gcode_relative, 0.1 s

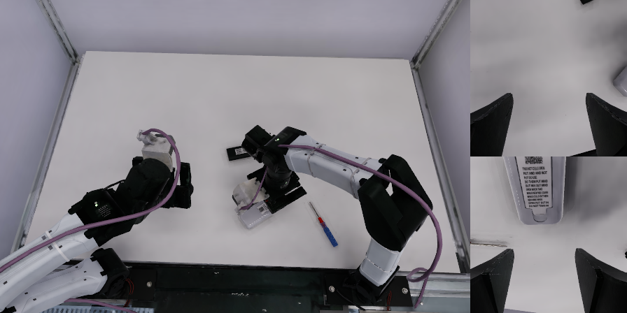R 243 -113 56, 1 -1 -100, 84 55 0, 66. L 202 160 152, 75 -25 -61, -20 -97 15, 77. Camera -163 6 945, 49 1 -87, 2 -100 0

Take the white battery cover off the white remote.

T1 G91 G1 X-0.3 Y0.9 Z1.1 A0.0 B0.0 C-6.0 S70.3
T2 G91 G1 X-2.9 Y-8.9 Z-2.3 A0.0 B-1.0 C-2.3 S70.6
